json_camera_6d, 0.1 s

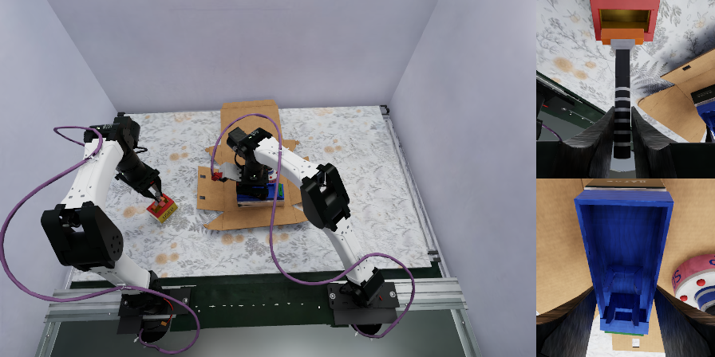R -25 42 974, -14 58 81, -5 -82 58, 56. L -334 50 857, 1 53 85, 58 -70 43, 15. Camera 913, -1 -53 -85
{"right": {"position": [-0.025, 0.042, 0.974], "rotation": [-0.989, -0.043, -0.139, -0.046, -0.816, 0.577], "gripper": 0.056}, "left": {"position": [-0.334, 0.050, 0.857], "rotation": [-0.817, -0.486, 0.310, 0.576, -0.697, 0.427], "gripper": 0.015}}

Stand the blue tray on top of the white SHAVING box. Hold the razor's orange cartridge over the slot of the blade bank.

{"right": {"position": [-0.022, 0.051, 0.983], "rotation": [-0.990, -0.043, -0.132, -0.044, -0.803, 0.595], "gripper": 0.015}, "left": {"position": [-0.334, 0.048, 0.855], "rotation": [-0.813, -0.501, 0.298, 0.583, -0.698, 0.416], "gripper": 0.000}}
